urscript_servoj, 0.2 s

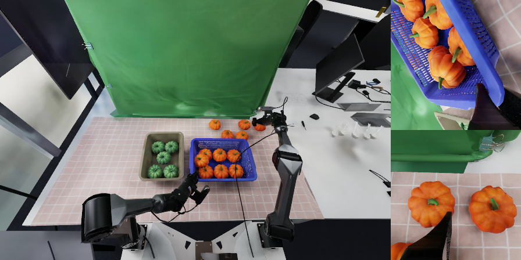R joints -13 140 -129 9 48 -17, 612 -406 83, 58 -2 -81, 1 -100 3, 97. L joints -68 83 -36 73 32 1, 225 43 92, 66 -28 -70, -52 50 -69, 18. Camera -68 57 852, 62 -3 -78, -1 -100 3
servoj([-0.2294, 2.4443, -2.2460, 0.1645, 0.8422, -0.3041]) # right
rq_move(8) # right
servoj([-1.1848, 1.4547, -0.6311, 1.2688, 0.5560, 0.0130]) # left
rq_move(208) # left

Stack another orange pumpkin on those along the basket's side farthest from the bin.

servoj([-0.2378, 2.4554, -2.2551, 0.1656, 0.8622, -0.3047]) # right
rq_move(5) # right
rq_move(221) # left
